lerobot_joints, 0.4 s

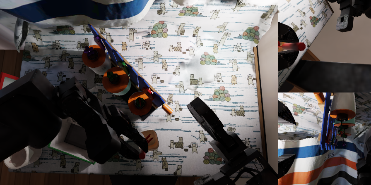R joints 62 -20 -2 -124 98 -18 -31, 199 -117 227, 81 58 -11, 4 15 99, 64. L joints 6 48 -41 -130 -14 -1 -80, 69 26 205, -54 -56 -63, -67 74 -8, 17. Camera 157 24 691, 15 2 -99, 2 -100 -1
{"right_j1.pos": 61.9, "right_j2.pos": -19.7, "right_j3.pos": -1.9, "right_j4.pos": -124.1, "right_j5.pos": 97.9, "right_j6.pos": -17.6, "right_j7.pos": -31.2, "right_grip.pos": 60, "left_j1.pos": 5.9, "left_j2.pos": 48.3, "left_j3.pos": -40.6, "left_j4.pos": -130.1, "left_j5.pos": -13.9, "left_j6.pos": -1.4, "left_j7.pos": -80.1, "left_grip.pos": 16}

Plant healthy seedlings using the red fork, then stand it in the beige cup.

{"right_j1.pos": 61.9, "right_j2.pos": -19.7, "right_j3.pos": -1.9, "right_j4.pos": -124.1, "right_j5.pos": 97.9, "right_j6.pos": -17.6, "right_j7.pos": -31.2, "right_grip.pos": 60, "left_j1.pos": 5.1, "left_j2.pos": 46.4, "left_j3.pos": -42.4, "left_j4.pos": -124.0, "left_j5.pos": -15.5, "left_j6.pos": -5.4, "left_j7.pos": -78.8, "left_grip.pos": 0}
